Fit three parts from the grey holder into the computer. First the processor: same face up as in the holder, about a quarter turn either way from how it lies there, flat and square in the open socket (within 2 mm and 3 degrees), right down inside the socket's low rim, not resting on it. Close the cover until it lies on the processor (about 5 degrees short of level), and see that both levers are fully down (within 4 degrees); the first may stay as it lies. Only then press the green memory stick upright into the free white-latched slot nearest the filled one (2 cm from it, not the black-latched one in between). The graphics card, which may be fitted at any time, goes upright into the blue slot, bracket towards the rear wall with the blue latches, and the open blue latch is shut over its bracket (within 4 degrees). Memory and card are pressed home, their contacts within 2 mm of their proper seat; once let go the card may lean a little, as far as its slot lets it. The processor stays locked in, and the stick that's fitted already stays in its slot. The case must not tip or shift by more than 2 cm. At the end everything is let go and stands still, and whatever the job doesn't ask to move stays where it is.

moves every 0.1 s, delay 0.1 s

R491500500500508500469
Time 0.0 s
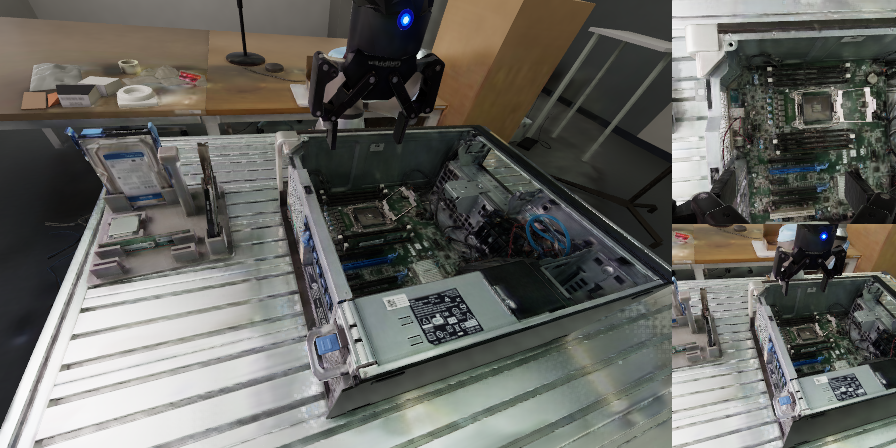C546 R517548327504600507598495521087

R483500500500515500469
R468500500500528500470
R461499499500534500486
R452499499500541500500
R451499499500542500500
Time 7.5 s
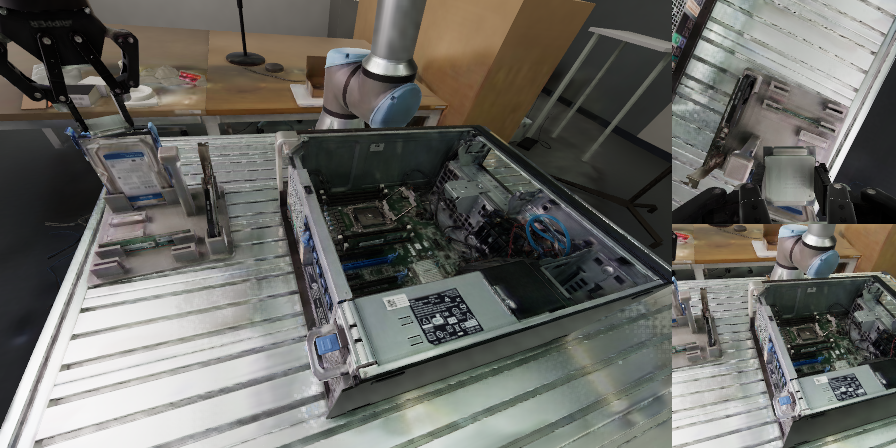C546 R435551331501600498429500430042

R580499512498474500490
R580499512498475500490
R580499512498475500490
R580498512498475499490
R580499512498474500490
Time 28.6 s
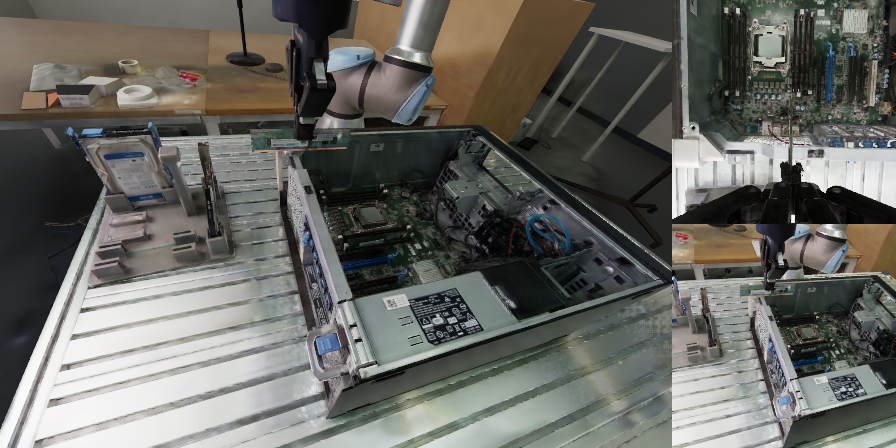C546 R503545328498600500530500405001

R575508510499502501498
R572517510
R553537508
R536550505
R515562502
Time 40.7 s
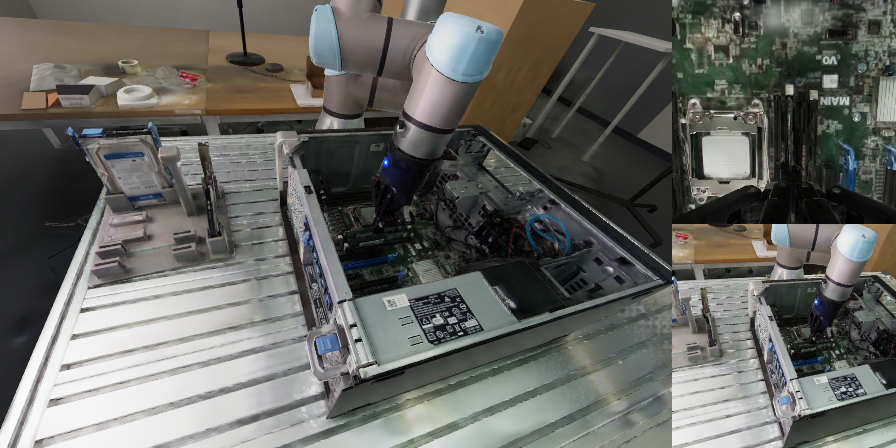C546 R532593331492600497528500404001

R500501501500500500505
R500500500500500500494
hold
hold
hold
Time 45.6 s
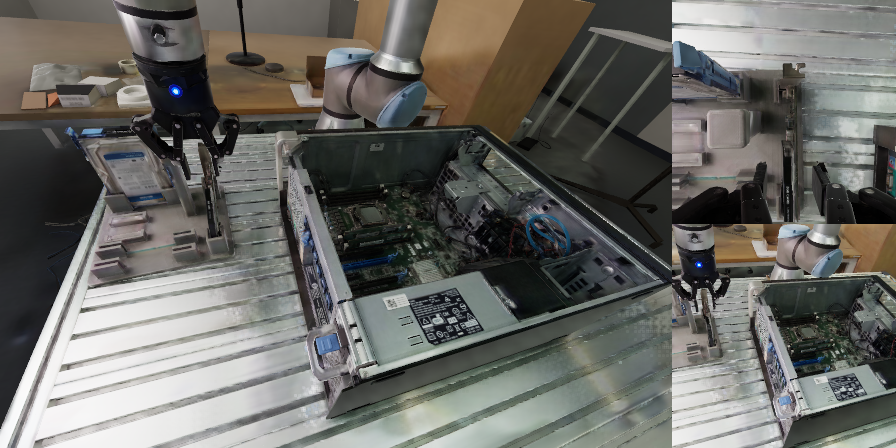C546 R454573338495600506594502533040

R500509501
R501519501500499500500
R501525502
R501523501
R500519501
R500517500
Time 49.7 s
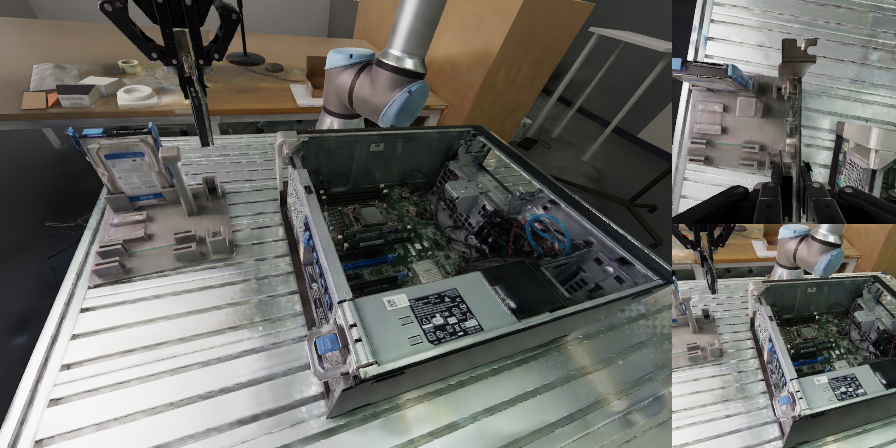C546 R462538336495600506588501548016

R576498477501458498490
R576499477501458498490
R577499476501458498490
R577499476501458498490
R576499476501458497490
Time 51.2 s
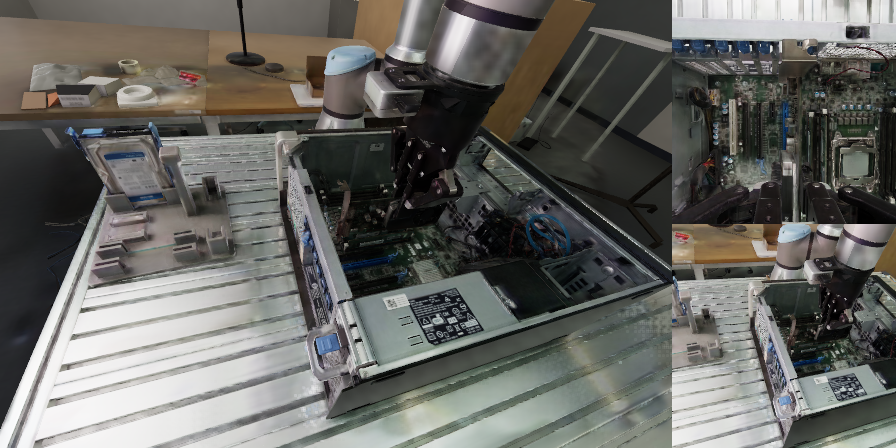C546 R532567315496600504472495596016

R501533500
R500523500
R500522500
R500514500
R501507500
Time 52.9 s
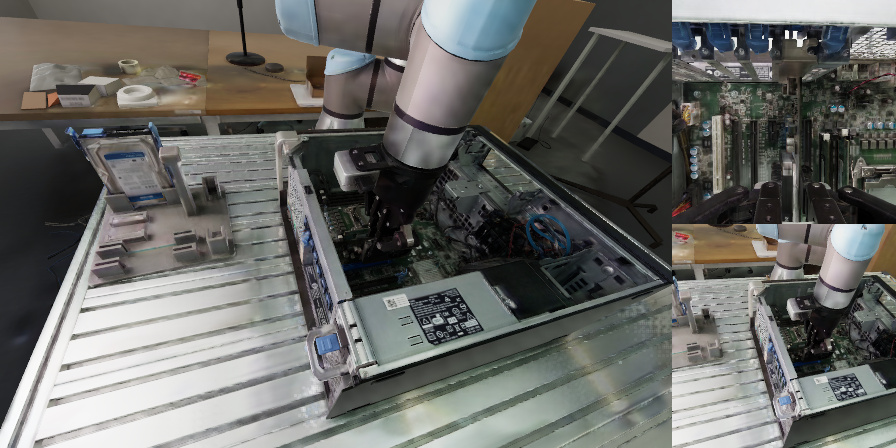C546 R527583313496600504472495596016

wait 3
R500500499
hold
R500501500
hold
R500501502
R500501501
hold
R500501499
R500501498
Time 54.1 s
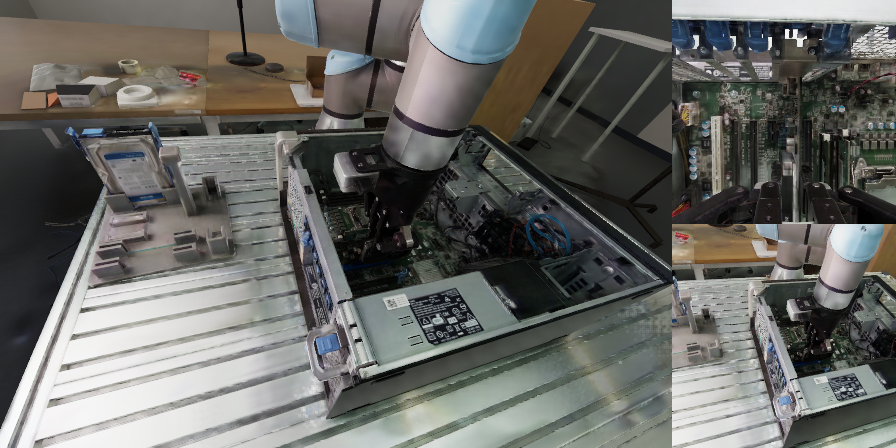C546 R527583313496600504472495596016

R500501499
R500501500
R500501502
R500501502
R500501501
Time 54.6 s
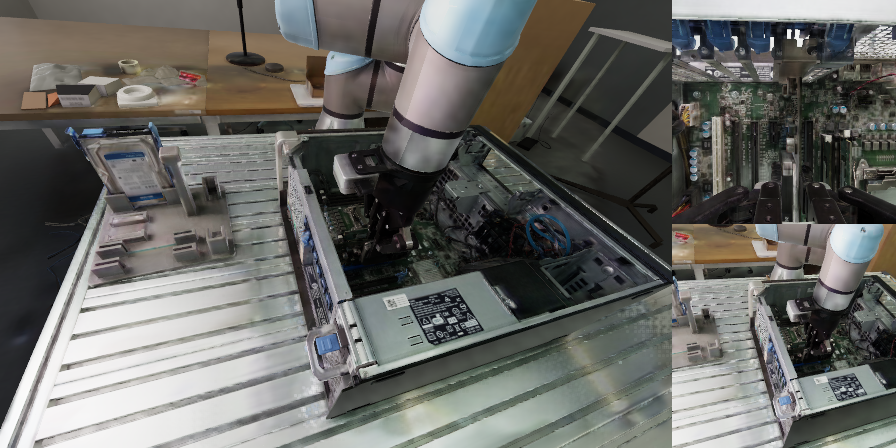C546 R527584313496600504472495596016

R500501500
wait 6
R500501500500500499490
R499502499500500497490
R499503499501500497490
R499503500
R500502500
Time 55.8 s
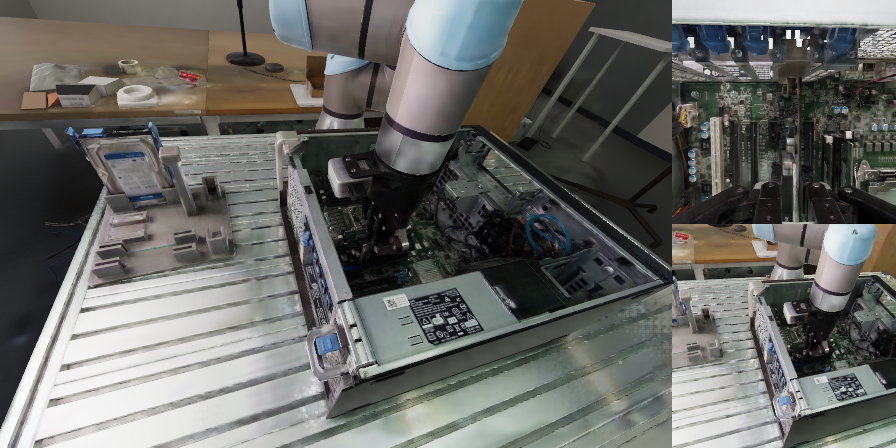C546 R526585313499600505472495596016

R500502500
hold
hold
hold
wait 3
R500501501500500499514
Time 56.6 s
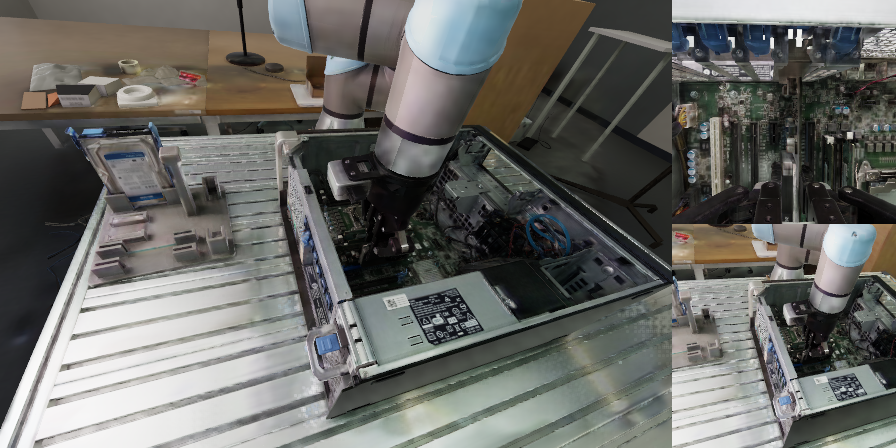C546 R526585313499600505472495596016

R500501501500500499514
R500501501500500499514
R500500500500500500507
hold
hold
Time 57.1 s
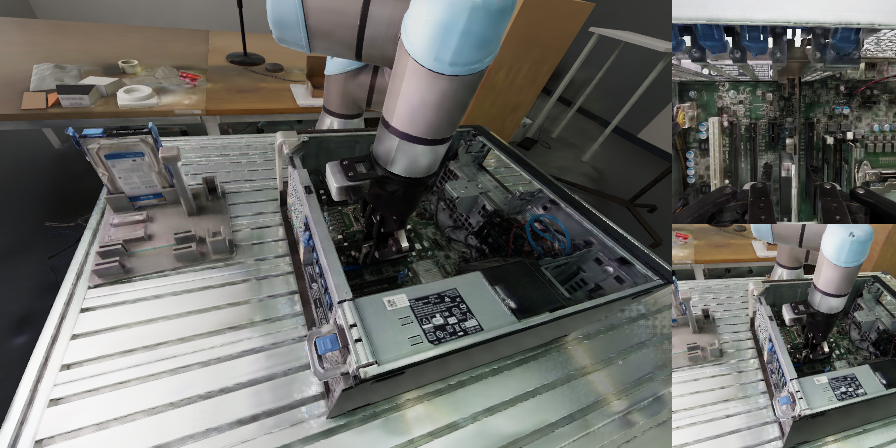C546 R526585313500600505472496596030

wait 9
R500491500
R500481499
R500474498
R500475498
R500485499
R500493500
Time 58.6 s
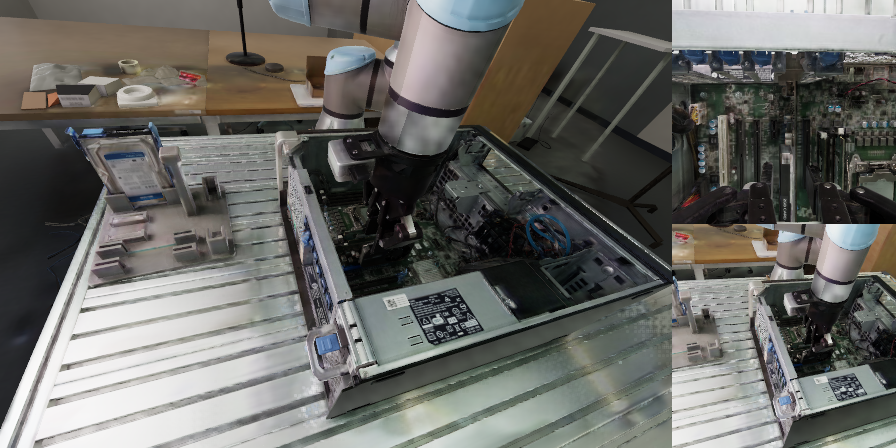C546 R526577312500600505472495596030

hold
hold
R499487500501500497470
R497474499501500493470
R491453497502500487471
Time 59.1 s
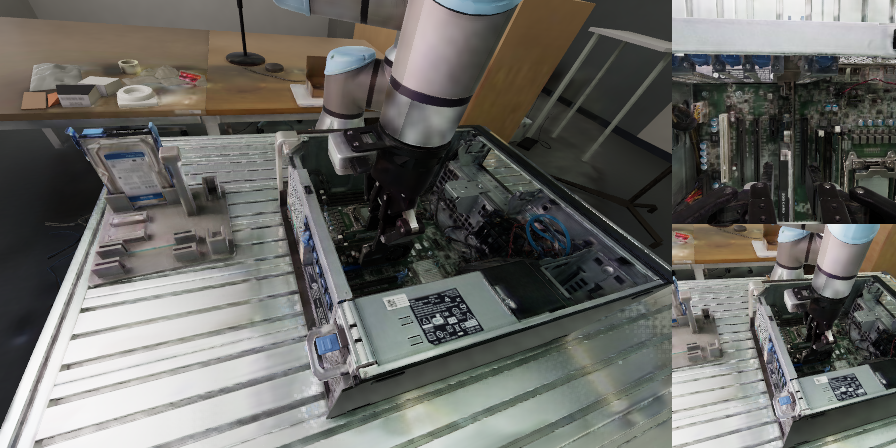C546 R526574313502600505472495596021

R487442496503500484486
R468446491504500480500
R453459486504500478500
R438481481504501478500
R436493480504500480500
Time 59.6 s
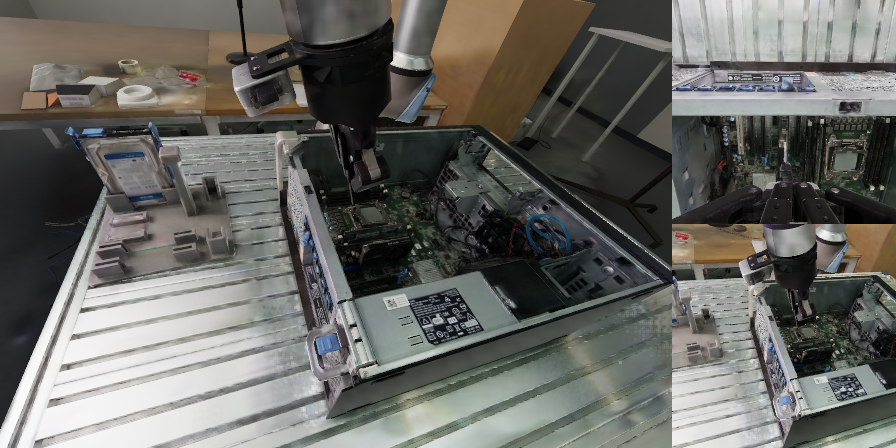C546 R513553309529595510471498596000

R447508484503500485500
R460514488502500488500
R482524494501500493500
R492528497501500496500
R502531500
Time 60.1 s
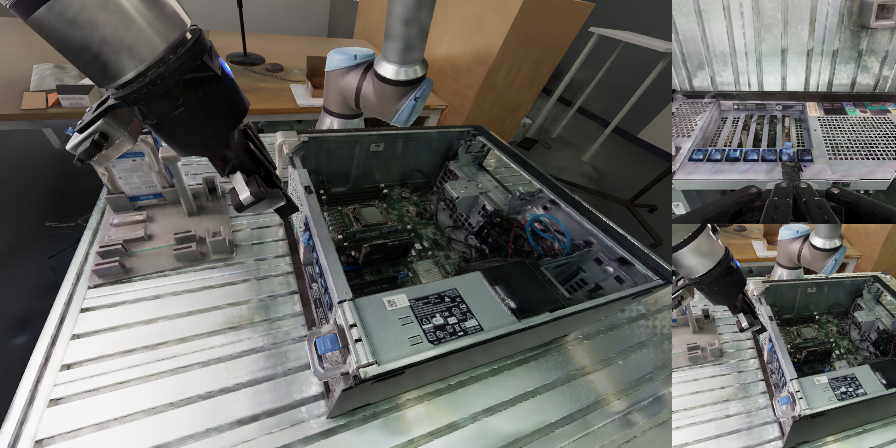C546 R495558303548587514471500596000

R504529501
R503519501
R502508500
hold
hold
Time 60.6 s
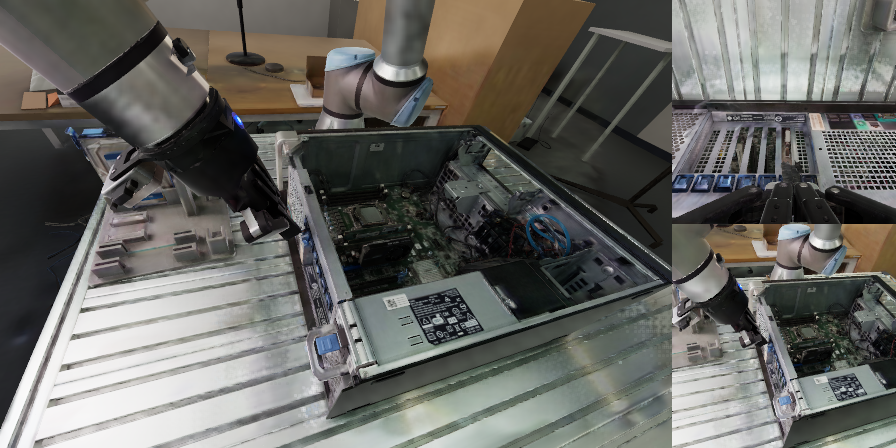C546 R496567304548587514471500596000

hold
R501505500
R502509500
R503511501
R503509501
R503507501
R504506501
R505504501
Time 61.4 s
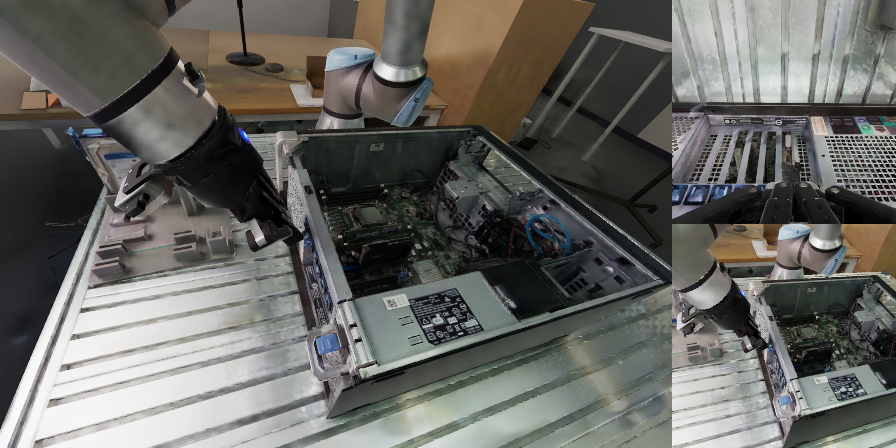C546 R497570304548586514471500596000

R505503502
R504501501
R503500501
R503499501
R504500501
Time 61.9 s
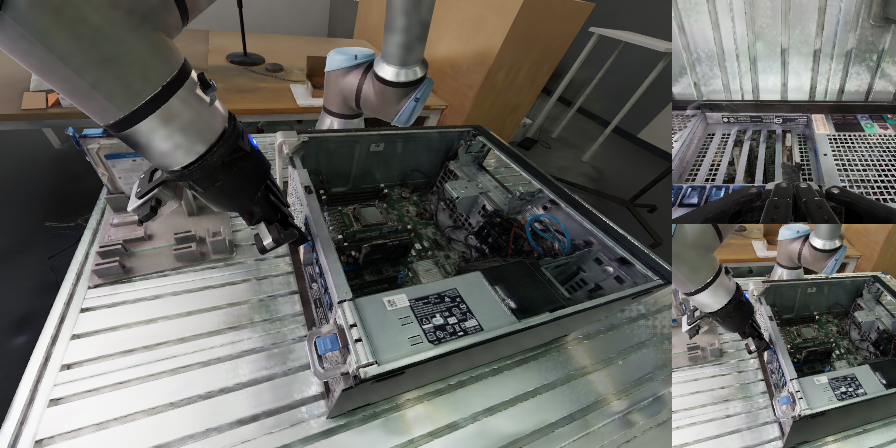C546 R498571304548586515471500596000

R503500501
hold
R502499501
R502499501
R502499501
R502499501
R502499501
R502499501
R502500501
R502500501
R502499501
R502499501
R502499501
R497498499
R491496498
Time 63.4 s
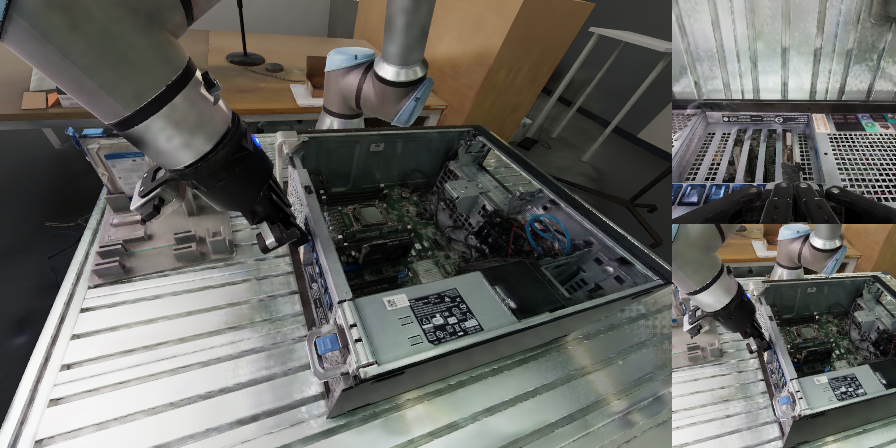C546 R499571304548587514471500596000

R487495496
R485496496
R491498498
R495499500
R499500501
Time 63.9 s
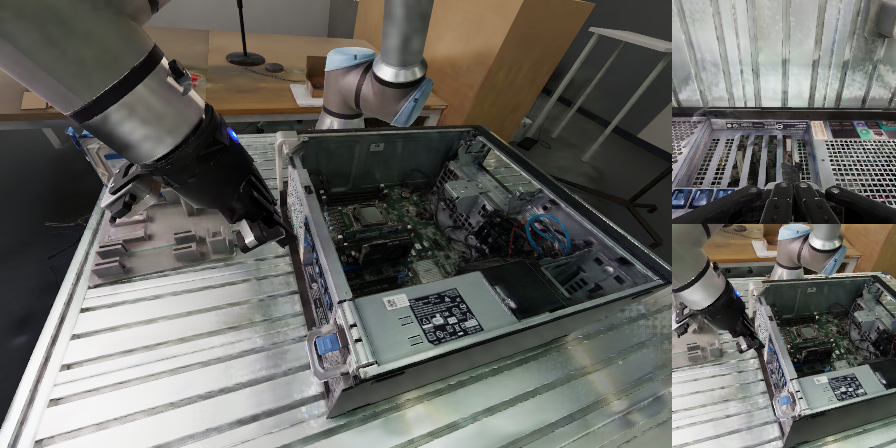C546 R494570303548586514471500596000

hold
hold
R496490499500500501540
R492479498500500501540
R487464496500500500540
R485458496500500500532
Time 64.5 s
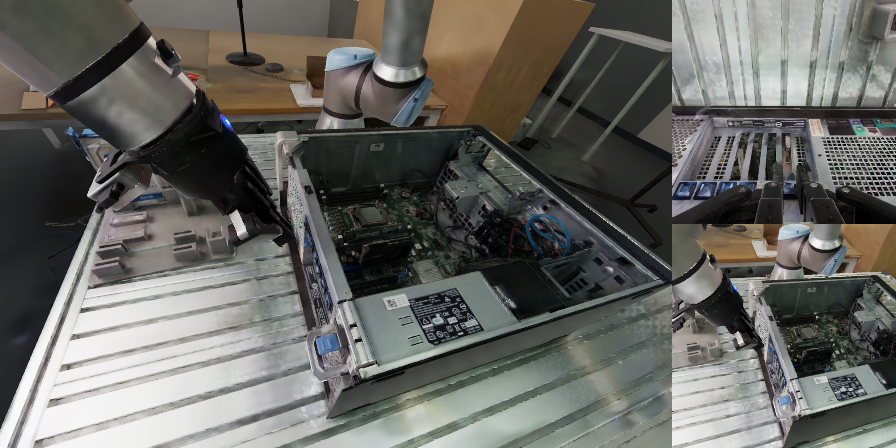C546 R493565303548587515471500596019

R486461496499500500520
R489469497499500501507
R494483498
R497492499
hold
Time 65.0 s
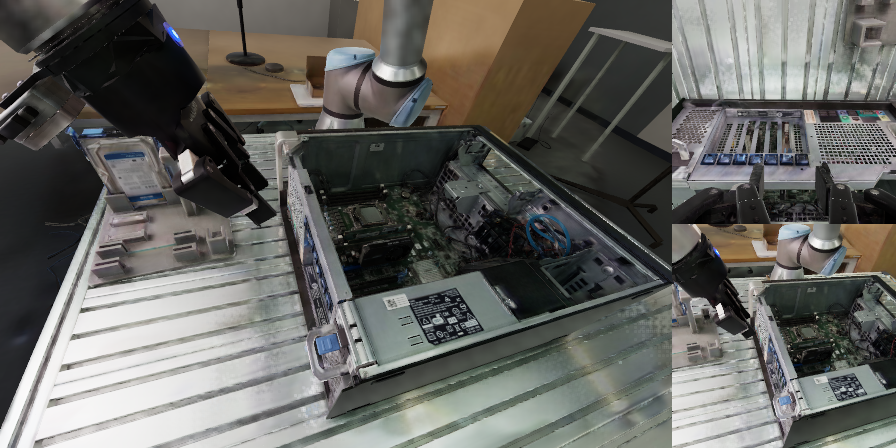C546 R488552301548587514471500596045

hold
hold
hold
hold
hold
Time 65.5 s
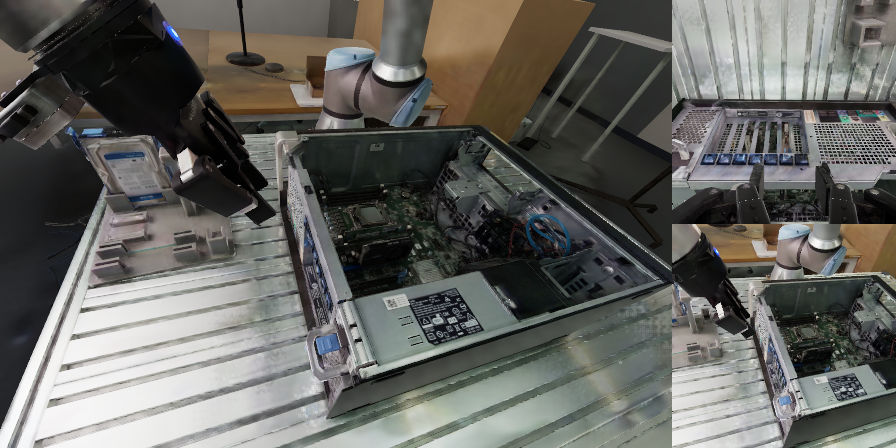C546 R488552301548587514471500596045

hold
hold
hold
hold
hold
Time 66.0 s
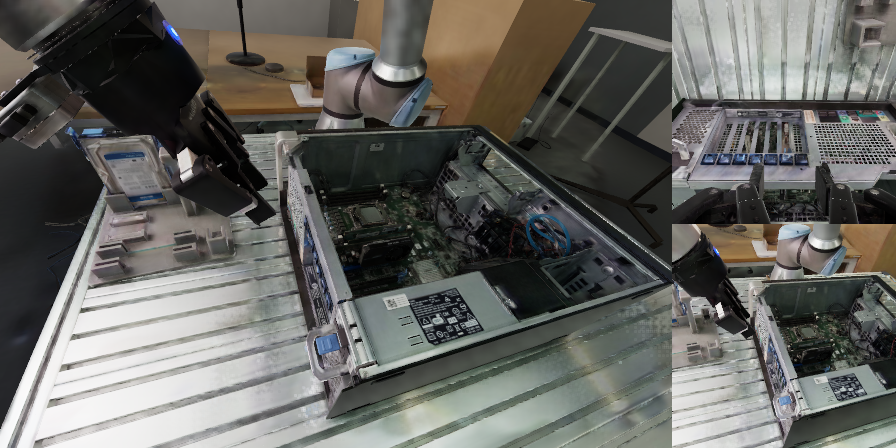C546 R488552301548587514471500596045

hold
hold
hold
hold
hold
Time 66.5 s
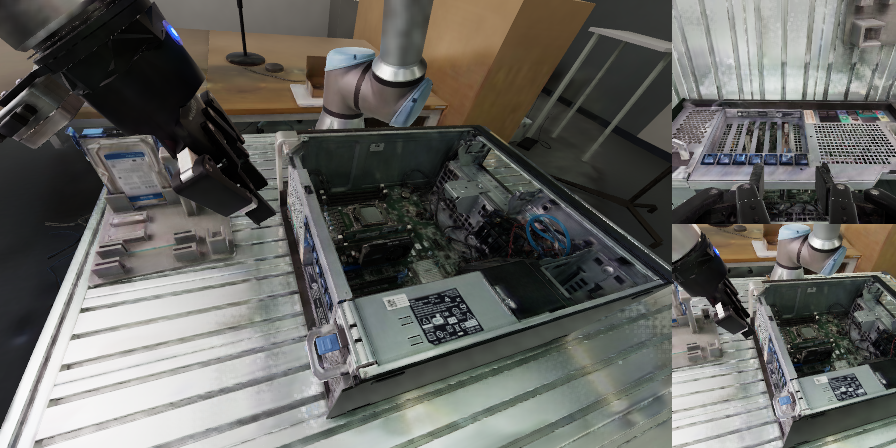C546 R488552301548587514471500596045

done
